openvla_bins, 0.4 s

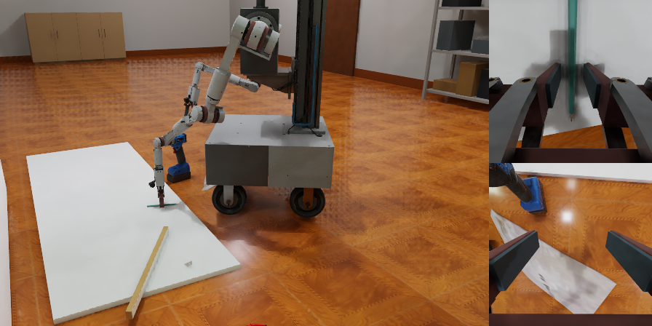R -339 -274 2619, -22 96 20, -53 -29 80, 78. L -413 201 2147, 0 94 34, -20 -34 92, 28. Base. Camera 960, 0 -94 -34

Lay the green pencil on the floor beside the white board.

128 128 128 128 128 128 254 128 125 129 128 128 128 14 128 128 129
